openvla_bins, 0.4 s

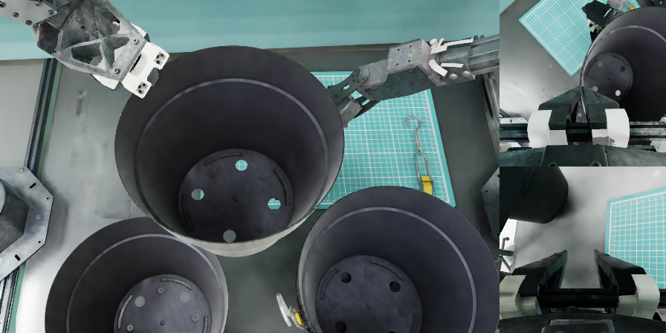R 44 26 733, -62 69 38, -7 -53 84, 38. L -113 -99 497, 42 24 88, 74 47 -48, 1. Camera 767, -2 -45 -89

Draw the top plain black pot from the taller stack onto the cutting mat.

160 121 143 107 149 129 173 146 118 152 127 114 100 0
